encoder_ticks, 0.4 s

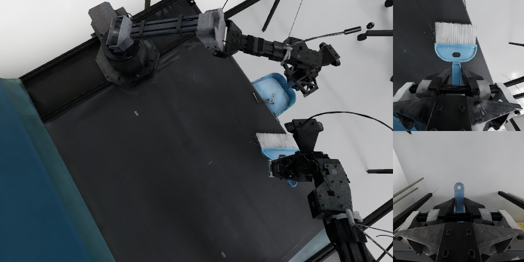R joints 51 68 -57 5 73 -41, -482 -84 -49, -12 -1 -99, 0 100 -1, 22. L joints -34 12 13 0 63 -3, -224 138 109, -2 -2 -100, -86 51 1, 24. Camera 11 9 792, -10 -15 -98, -85 53 0
2626,2825,1398,2107,2881,1583,22,1659,2181,2200,2043,2763,2009,24

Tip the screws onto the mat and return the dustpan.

2613,2819,1397,2108,2888,1588,0,1612,2204,2157,2039,2779,1897,0
